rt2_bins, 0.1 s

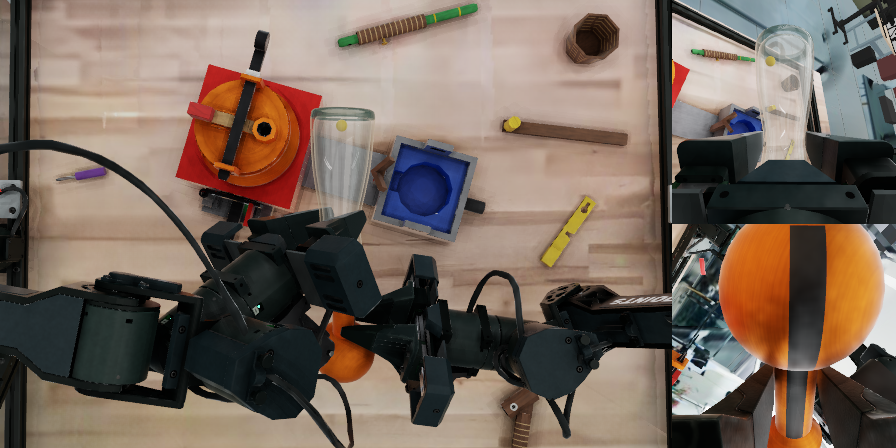R -77 -9 208, 15 98 10, -64 2 77, 23. L 24 7 279, 54 -64 -54, -10 -70 71, 39. Camera -4 4 865, 4 1 -100, -1 -100 -1

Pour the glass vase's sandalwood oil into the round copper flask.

0 128 128 128 128 128 128 255 127 128 129 128 120 128 254
